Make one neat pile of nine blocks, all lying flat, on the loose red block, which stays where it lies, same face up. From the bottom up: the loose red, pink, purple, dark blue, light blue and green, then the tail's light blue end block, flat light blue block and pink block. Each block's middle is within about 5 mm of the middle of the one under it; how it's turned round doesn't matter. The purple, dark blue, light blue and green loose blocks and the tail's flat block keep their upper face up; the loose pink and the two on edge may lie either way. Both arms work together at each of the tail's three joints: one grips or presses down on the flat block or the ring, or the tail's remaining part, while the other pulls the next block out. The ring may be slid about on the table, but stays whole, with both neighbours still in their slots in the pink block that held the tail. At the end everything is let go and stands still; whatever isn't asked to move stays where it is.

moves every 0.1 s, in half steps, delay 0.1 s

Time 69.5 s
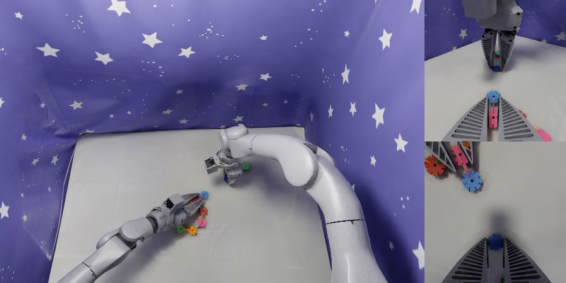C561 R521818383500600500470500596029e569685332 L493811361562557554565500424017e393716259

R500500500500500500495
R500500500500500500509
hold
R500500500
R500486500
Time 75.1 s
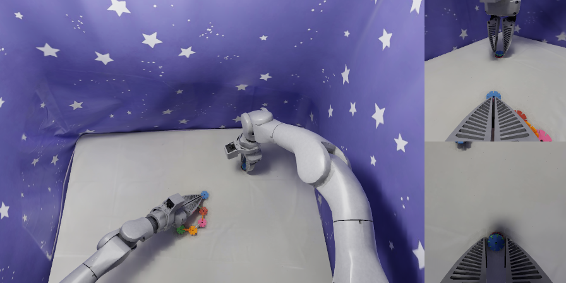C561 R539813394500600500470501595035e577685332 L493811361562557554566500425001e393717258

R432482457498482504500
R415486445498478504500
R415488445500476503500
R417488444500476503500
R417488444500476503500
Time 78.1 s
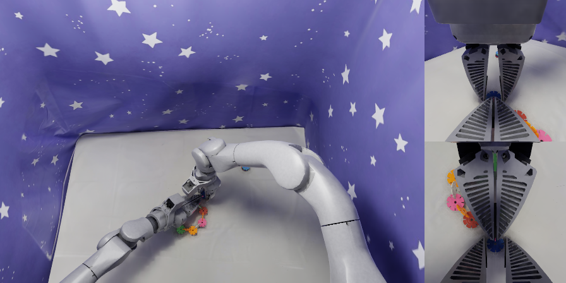C561 R497815365495600496435500576035e561682332 L493811361562557554566500425001e393717258

hold
hold
R500498500500500500495
R499498499500500500495
R499500499500500500492
R499500499500500500492
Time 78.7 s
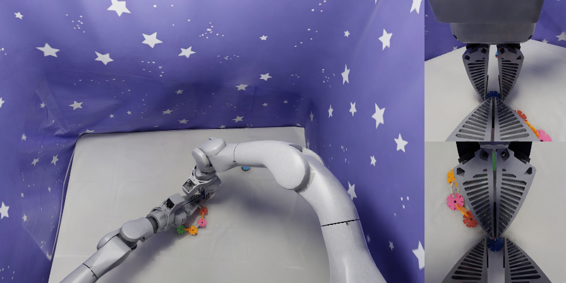C561 R497815365495600496435500576030e561682332 L493811362562557554566500425001e393717258

R500500500500500500492
R500500500500500500495
R500500500500498500506
R504500504
R511500509
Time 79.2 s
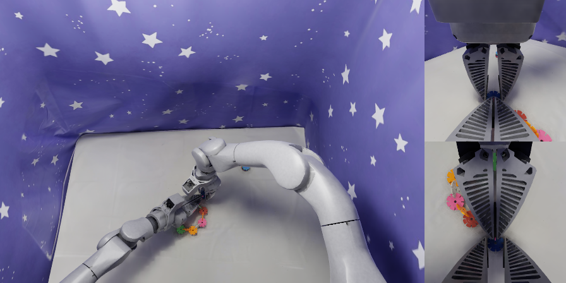C561 R497815365495600496434500576029e562682332 L493811362562557554566500425001e393717258

R515500513
R519500518
R528494524
R532486528
R526488522
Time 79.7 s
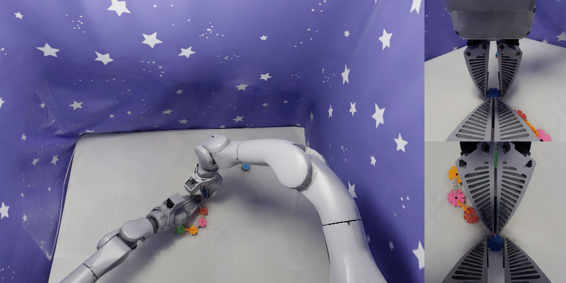C561 R499814367495600495434500575029e563682332 L493811362562557554566500425001e393717258

R514494512
R508498506
R508500503
R508500503
R507500504
R504500504
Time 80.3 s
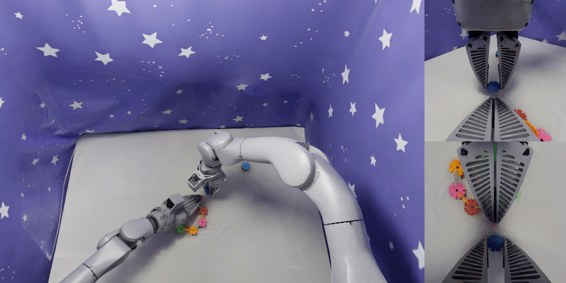C561 R501813369495600496434500575029e565681332 L493811361562557554566500425001e393717258

R503500503
hold
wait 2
R528496518500508500500 L500498500500500500521
R553494536500514500500 L500498500500500500521
R565492543499516501500 L500498500500500500521
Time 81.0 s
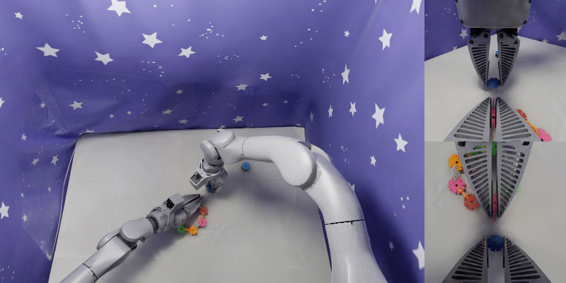C561 R505812372496600496436500577029e567681332 L493811361562557554566500425014e393717258

R564490542499516501500 L500498500500500500511
R564490542499518501500 L500486500500500500511
R562490543499518501500 L501472501500500500506
R562490543500518503500 L499466501501502501508
R562494540500518503500 L499468499501502501506
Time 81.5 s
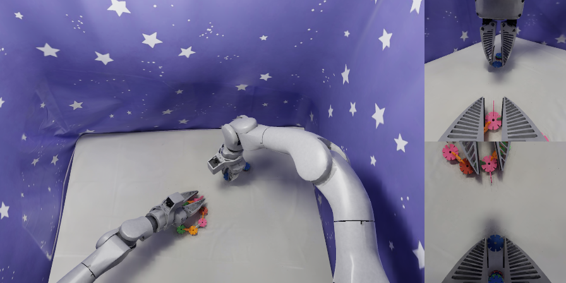C561 R522810383495600497447500585029e576680333 L493807362562557554566500425034e393715258

R564494539499518501500 L492482497498518510500e494480511
R562494540499518501500 L485494492494534520500e496480531
R558498536499516501500 L473494503492540524500
R557500532499516501500 L473490509494542525500
R535510517499510501500 L471484516496542525500
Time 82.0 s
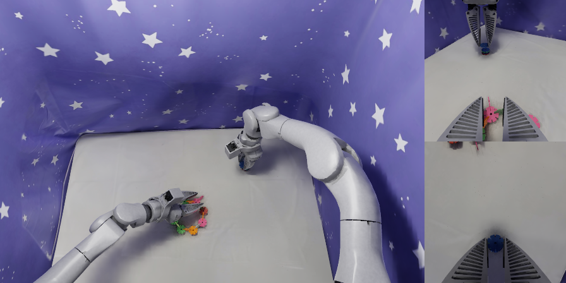C561 R538808394495600498459499591029e582682332 L491806357565568534545502411038e392710264

R514518503 L474480519498542524500
R500516494 L477478519496540523500
R497510494 L478476521496540523500
R497506494 L481478521498542521500
R497506494 L487480521498542521500
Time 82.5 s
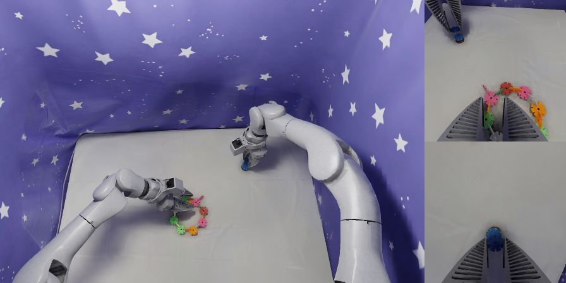C561 R541809396494600498462499592029e584684332 L484806356556583505508501400038e395708280

R497506494 L494488520500526511500
R497506494 L499494520503508503500
R497502497 L496504507e500486511
Le500486508
L497492511
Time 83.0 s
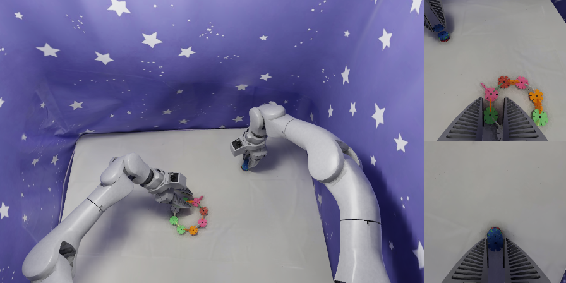C561 R541810396494600498462500592029e584685332 L483806357550586496493499400038e399707290

L498496507
L498498504
L500498503
L500498503
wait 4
R499506499500500500509 L501506501500502500495
R494514497 L501514501500504500495
R493516498 L500520500500506500495
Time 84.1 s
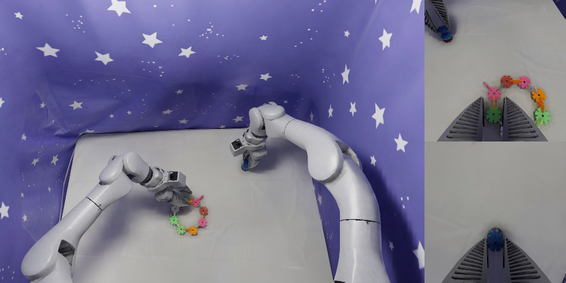C561 R541810395494600497462500592030e583685332 L483806358550586497493501400035e399706291

R493516501 L501520499499506501495e505490517
R494510503 L500514497499502501495e502482517
R494506503 L497500511503500500495
R496504504 L496506507500500500495
R497504506 L499512499499500501495
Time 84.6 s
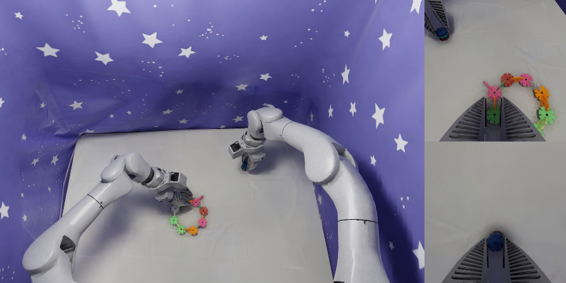C561 R540813395494600497462501592030e582688332 L483809359550587495490501400026e400705293

R498502504 L500512497500500500495
R497500503 L499514496500500500495e501488507
R497498503 L500514494499500501495e501486510
R497498506 L496500507501500501495
R497498506 L497498506
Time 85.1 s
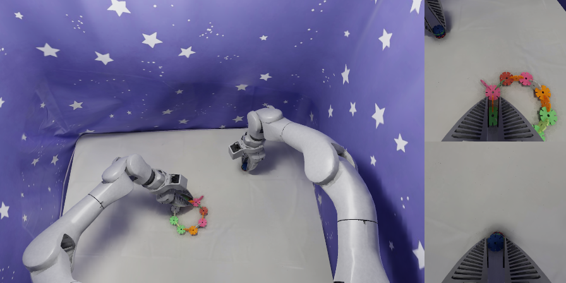C561 R540814394494600497462501592030e582688332 L483811358550587495490500401016e401704294

R498498504 L497504497
L497504497
L497504497
hold
hold
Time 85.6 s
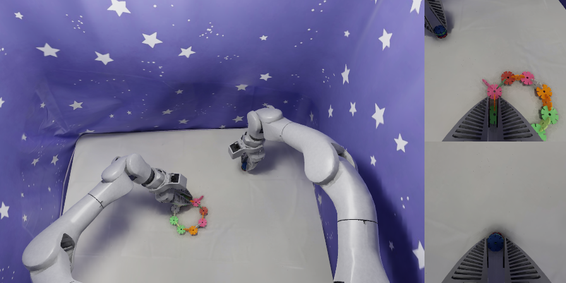C561 R539814395494600497462500592030e582688332 L483811359550587495490501401014e401704295

hold
R501500501500500500514 L500500500500500500495
R501500501500500500507 L500500500500500500495
L500500500500500500495
L500500500500500500495
L500500500500500500495
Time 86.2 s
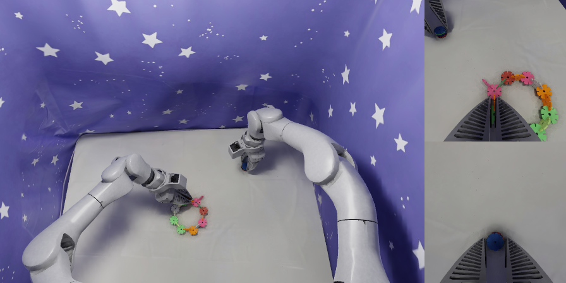C561 R539814395494600498462500592037e582688332 L483811359550587495490500401005e401704295

hold
hold
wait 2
R496488496
R492476494
R458474473495494510500
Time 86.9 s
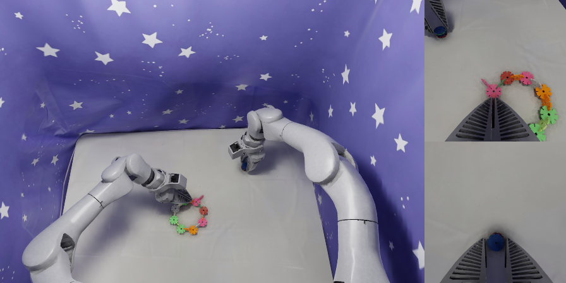C561 R539813394494600497461500592037e582688332 L483811359550587495490500401001e401704295

R428480452491488517500
R410484439487484521495
R409484438487486521495 Le500486508
R410488433488486519495 Le500484508
R410492431488484519495 L497498503
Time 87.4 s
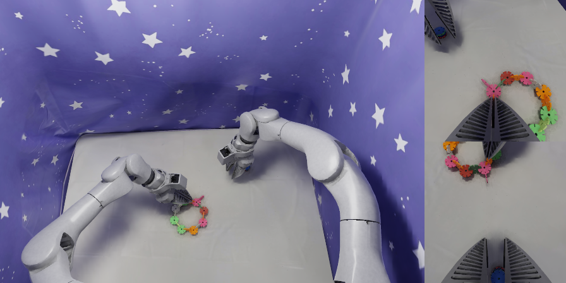C561 R521808383481597488451501587031e582686332 L483811358550586495490500401001e400703295

R409492432487484521495
R409492429487484521495
R412492432487486521495
R413492434487486521495
R443504457491492511500
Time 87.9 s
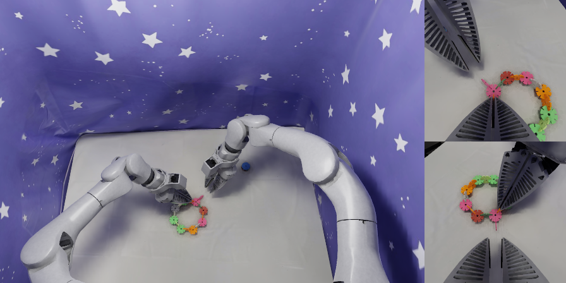C561 R499806367467591475439500579021e579690332 L483811359550587495490501401001e400702296

R474514478496496504500 Le500486508
R489510491 Le501486507
R495504494
R496500496
R497500497
